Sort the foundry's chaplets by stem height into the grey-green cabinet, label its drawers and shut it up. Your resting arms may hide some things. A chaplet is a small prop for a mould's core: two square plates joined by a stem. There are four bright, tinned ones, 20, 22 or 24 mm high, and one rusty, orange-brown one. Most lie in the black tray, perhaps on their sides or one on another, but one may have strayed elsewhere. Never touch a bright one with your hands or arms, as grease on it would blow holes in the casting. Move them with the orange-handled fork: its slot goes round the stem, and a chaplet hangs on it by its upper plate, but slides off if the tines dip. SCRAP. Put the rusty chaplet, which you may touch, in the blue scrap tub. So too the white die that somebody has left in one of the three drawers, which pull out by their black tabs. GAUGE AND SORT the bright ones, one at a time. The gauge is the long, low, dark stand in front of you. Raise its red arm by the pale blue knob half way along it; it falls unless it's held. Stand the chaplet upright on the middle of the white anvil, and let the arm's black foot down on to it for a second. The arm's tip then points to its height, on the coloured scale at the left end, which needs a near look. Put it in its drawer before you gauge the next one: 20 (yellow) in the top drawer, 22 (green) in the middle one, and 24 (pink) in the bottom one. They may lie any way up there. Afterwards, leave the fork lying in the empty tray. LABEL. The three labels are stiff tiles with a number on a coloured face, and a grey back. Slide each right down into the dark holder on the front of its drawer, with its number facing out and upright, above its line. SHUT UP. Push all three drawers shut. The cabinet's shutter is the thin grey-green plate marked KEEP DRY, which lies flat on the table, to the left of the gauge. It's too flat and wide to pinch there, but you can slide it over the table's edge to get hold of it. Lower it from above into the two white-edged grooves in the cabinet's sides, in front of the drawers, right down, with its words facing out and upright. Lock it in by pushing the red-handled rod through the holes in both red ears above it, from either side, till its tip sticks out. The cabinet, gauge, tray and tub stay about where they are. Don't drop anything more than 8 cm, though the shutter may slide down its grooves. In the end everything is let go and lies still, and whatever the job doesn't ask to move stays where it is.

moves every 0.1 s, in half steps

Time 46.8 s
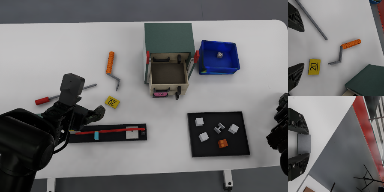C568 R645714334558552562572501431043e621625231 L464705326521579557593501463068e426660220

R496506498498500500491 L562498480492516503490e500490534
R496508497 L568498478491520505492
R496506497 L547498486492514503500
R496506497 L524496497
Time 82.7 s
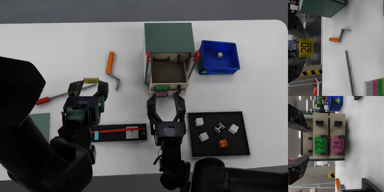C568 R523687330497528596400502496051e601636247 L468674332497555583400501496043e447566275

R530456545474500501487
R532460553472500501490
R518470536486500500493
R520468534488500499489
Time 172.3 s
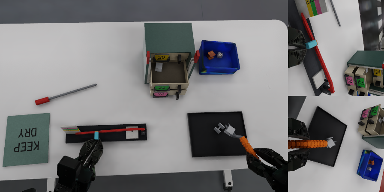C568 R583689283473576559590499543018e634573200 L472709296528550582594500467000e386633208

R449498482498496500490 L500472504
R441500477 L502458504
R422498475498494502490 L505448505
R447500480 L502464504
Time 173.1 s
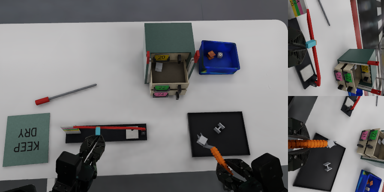C568 R560688275471577557589499546018e635581205 L475695296528551582594500467000e383629210

R447498482 L503482506
R439498479498498500490 L496496502
R422496473498494502490 L496498502
R449498482 L496498502
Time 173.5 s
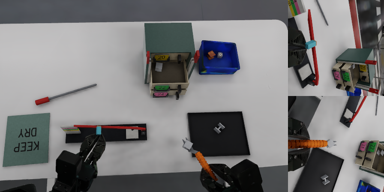C568 R549687271470577556588499548018e635590210 L475694296528550582594500467000e383628210

R448500486 L496498502
R440504485498498500490 L498498502
R427500483
R431504496498496502490
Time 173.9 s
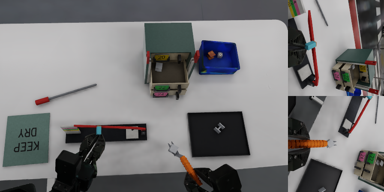C568 R538688268470578555587500549018e634601216 L474693296528550582594500467000e383628210

R426508503
R427508511500496500490
R444508507
R458508515e472556519
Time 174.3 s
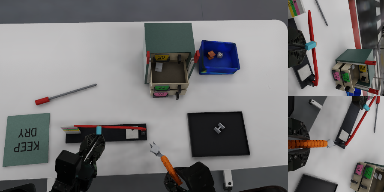C568 R525690269468578554586500550018e628616225 L474693296528550582594500467000e383628210

R464512516e472552515
R467510514
R473510509500498500490
R479508511
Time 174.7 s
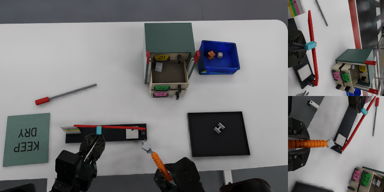C568 R519691272468578554586500551018e623624228 L474693296528550582594500467000e383628210

R485506510
R487506508
R487506506
R487506506
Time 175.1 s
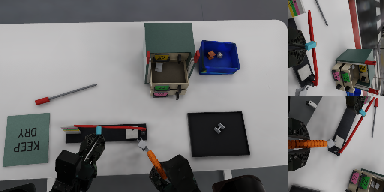C568 R516692273468578554586500551018e620627230 L475693296528550582594500467000e383628210

R489506505
R493504505
R498502502
hold
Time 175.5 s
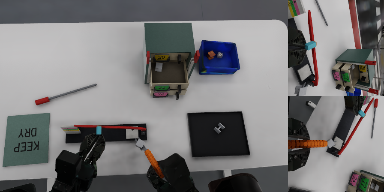C568 R515693274468578554586500551018e619629231 L475693296528550582594500467000e383628210

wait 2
R493504511
R485506522
R479504529
R479502529
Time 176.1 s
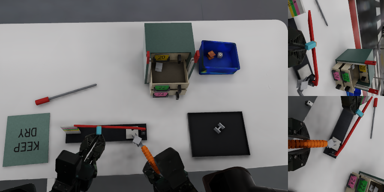C568 R512694277468578554586500551018e616630234 L475693296528550582594500467000e383628210

R486508522
R492514517
R492512515
R490506517
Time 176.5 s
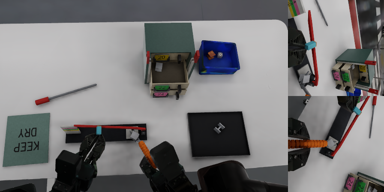C568 R510696281468578554586500551018e614632236 L475693296528550582594500467000e383628210

R490504521
R491504523
R493510513
R497516504
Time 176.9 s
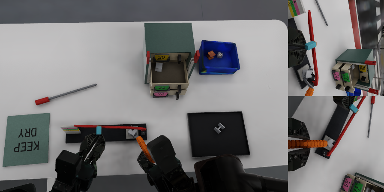C568 R509697285468578554586500551018e612633237 L475693296528550582594500467000e383628210

R507514487
R513508472
R518504466
R518502466
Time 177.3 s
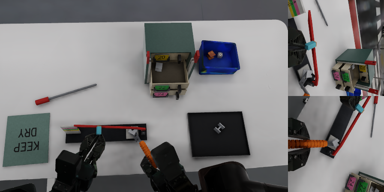C568 R512698281468578554586499551018e614632234 L475693296528550582594500467000e383628210

R516502466 L494512501
R516502464 L490526499
R509502477 L486536498
R503502488 L487538493
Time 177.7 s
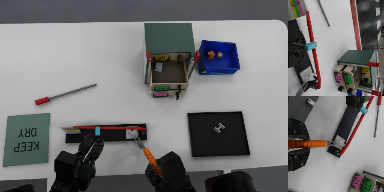C568 R514698276468578554586500551018e617631231 L473697297528550582594500467000e384629209

L489538495
L493536495
L496524497
L498520496
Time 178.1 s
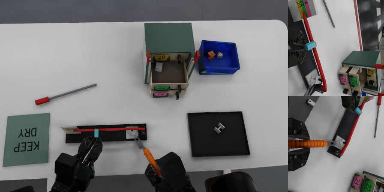C568 R514698276468578554586500551018e617631231 L472703297528550582595500467000e385631209

L498520496
L497522494
L498518496
L498518496
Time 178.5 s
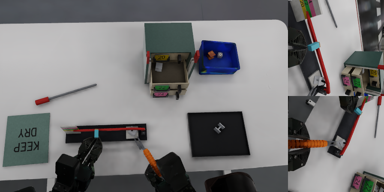C568 R514698276468578554586500551018e617631231 L471706297528550582595500467000e386632208

L500518496
L500520496
L500512496
L500506496
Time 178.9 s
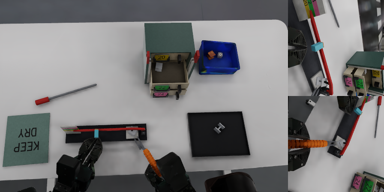C568 R514698275468578554586500551018e617631231 L471708297528550582595500467000e386633208

L500502496
L500502496
L500502496
L500502496
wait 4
L502488500
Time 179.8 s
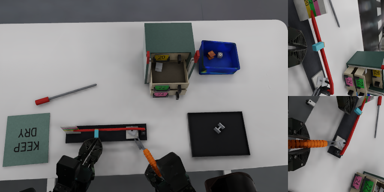C568 R514698275468578554586500551018e617631231 L471708296528550582594500467000e386633208

L502474502498500502500
R502500502500498500490 L502466504
R503498506 L503462508
R496498519 L507460505
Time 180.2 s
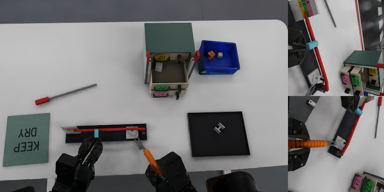C568 R514698276468578553586500552018e618630231 L472703296528551581594501467000e385631209

R487498528 L511456505
R482498534 L515452506
R482498534 L515452506
R482498534 L509468505
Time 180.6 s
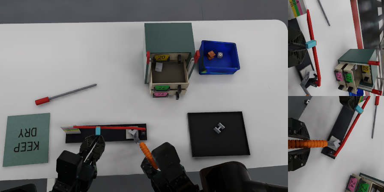C568 R511698281467578553585500552018e614632235 L474694296528551581594501467000e383628210

R484500534 L503486506
R491490523 L498498504
R497480510 L498498504
R504482485 L498498504
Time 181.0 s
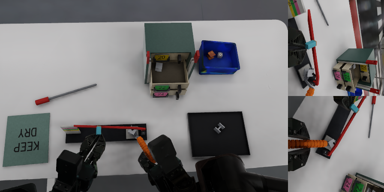C568 R509696284468578554586500552018e613632237 L475694296528551581594501467000e383628210

R512490464 L498498504
R524486447502500502490 L490528501
R531476442504500503490 L482558500
R521484459 L485552494
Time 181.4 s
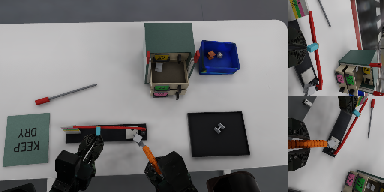C568 R513693277467576556586499551018e618629232 L473698297528550582594501467000e384629210

R509468477 L491542493
R505440489 L496542498
R504426498 L495552495
R510430517504502502490e509480507 L497542494e514524486
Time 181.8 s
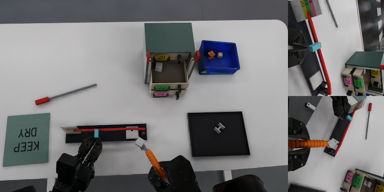C568 R515684272467577555586500551018e621626231 L471706297528551582595501467000e386632209

R516432532504504500490e509478511 L502532496e513520488
R514450531502506500490 L500518498
R514464547504508502490 L502508500
R522476562502510500490 L504502498
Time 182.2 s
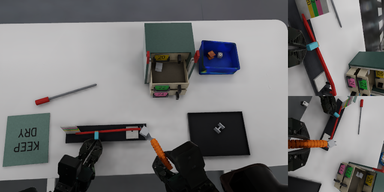C568 R518673279469577557588500547018e622622234 L471711297527551581595501467000e387635207

R518486548502508500490 L504502498
R516490552502510500490
R520496562500512500490
R523494572502512500490
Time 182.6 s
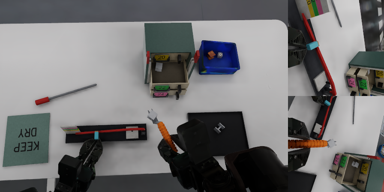C568 R522672290474577559591500541018e622620236 L471711296528551581595501467000e387635207

R522494570502512500490
R523496572502514500490
R521496572502514500490
R521496572500512502490
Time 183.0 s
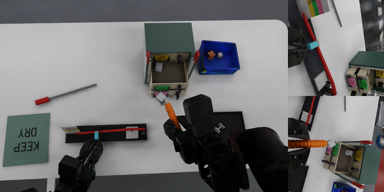C568 R527672303479576561595500532018e620619239 L471711296528551581594501467000e387635207

R523496572500512502490
R522496568502512500490
R511496543502508500490
R508496535500506500490
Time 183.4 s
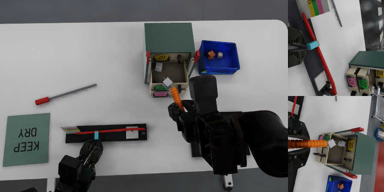C568 R530672314483576563597500526018e619619242 L471711296528551581594501467000e387635207

R510496535500506500490
R512496537502506500490
R507498527500506500490
R505496524
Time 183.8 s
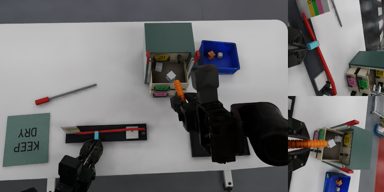C568 R532672320486576563598500522018e617619244 L471711296528551581594501467000e387635207

R504496520
R506496519502502500490
R504498518500504500490
R504496518
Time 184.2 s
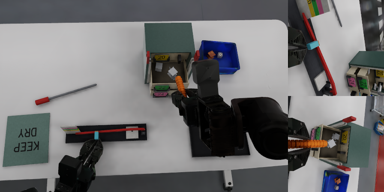C568 R533672323488576563598499520018e617619245 L471711296528551581594501467000e387635207

R504496516
R501496510
R498498504
R498498504
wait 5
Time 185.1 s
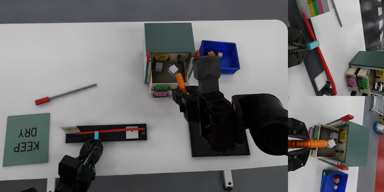C568 R534671324488576563598500520018e616619246 L471711296528551581594501467000e387635207

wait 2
R499516510500502500490
R496534521498504500490
R497560512494502501490
R498572504494500501490
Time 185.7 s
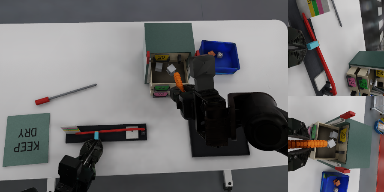C568 R533679328488577563598500519018e614622247 L471711296528551581594501467000e387635207

R500550514494502499490
R495520529494502499490
R493500543496500498490
R493498545496500498490
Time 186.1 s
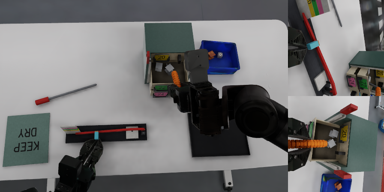C568 R532683334489580560598500518018e610623251 L471711296528551581594501467000e387635207

R495506529496500498490
R497514512496500498490
R504514483
R508506463
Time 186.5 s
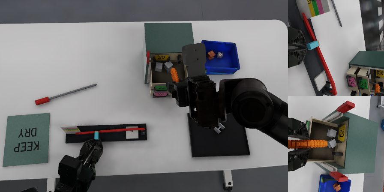C568 R532685335489581558598500518018e608623252 L471711296528551581594501467000e387635207

R510504450
R508504449
R506470465e514500482
R504434483e508488499
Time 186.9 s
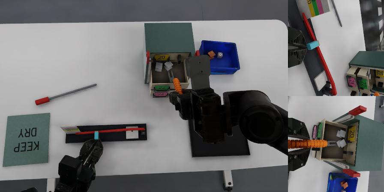C568 R533681326489582557598500519018e612623248 L471711296528551581594501467000e387635207

R503406490
R506400479
R504440485
R502478498
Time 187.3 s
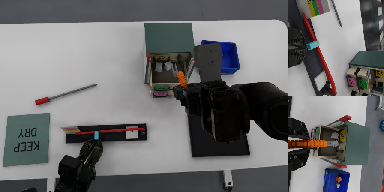C568 R534667324489581558598500518018e614618249 L471711296528551581594501467000e387634207

hold
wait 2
R512502497497488494490 L493480479
R524504495497476488490 L487462455502500498500
R527500503499482490490 L487466455
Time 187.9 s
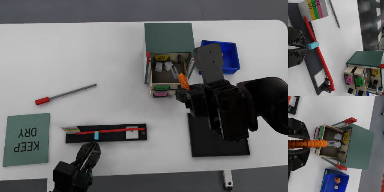C568 R536667322487582555596496529018e616615249 L470706291528550582595500467000e385631205

R524500501499482490490 L521474477497500492500
R524502497497478488490 L552470498498502486500
R526500501497480490490 L561466507498502484500
R525500503497480490490 L558472513498502486500
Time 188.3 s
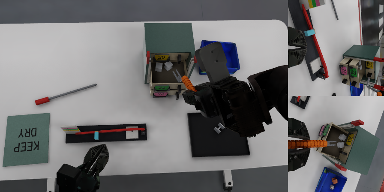C568 R540667321484585551589491544018e617612250 L479701290533549580594492466000e386633205

R524500501499480490490 L565470520500502486500
R524500501499480490490 L567470522500502486500
R516500500499488492490 L542478515501502490500
R516498502499488492490 L539484524
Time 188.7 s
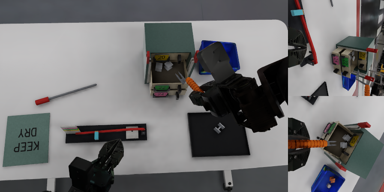C568 R544668321483586548583486554018e617609250 L489697292538546580592484465000e390638207

R520500498497480490490 L550488534500502498500
R522500501497478490490 L559480541
R520498502497478490490 L554484546e549542522
R520498500497478490490e504472503 L554488550502500504500e556544528
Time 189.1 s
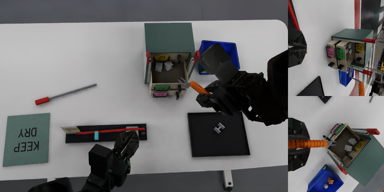C568 R548668320482589542572482567018e617607251 L500695299540547579592484464000e398646212

R518498500499478490490e508466501 L549490553
R524500497499478488490 L547490555503500506500
R522502495497478488490 L547494557503500510500
R520502496497478490490 L551492558503500510500
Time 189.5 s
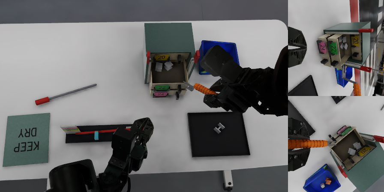C568 R552669320482591537557479579018e619601252 L512694310537548580592489463000e410653221

R510500497499486494490e509468495 L533494536
R511502495499486492490e509462495 L533494536500500504500
R520502498499480490490 L539502544499500508500
R520502496499478490490 L553494554503502508500
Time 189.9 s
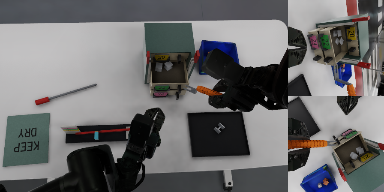C568 R555669319483593534545477586018e620596250 L520694318535549580593494463000e420655229

R511502495499488492490 L531494537503500506500
R511504495497486492490 L529496537501500506500
R514504496497480490490 L540500546501500508500
R517506494497478490490 L549494555503500508500e565498541
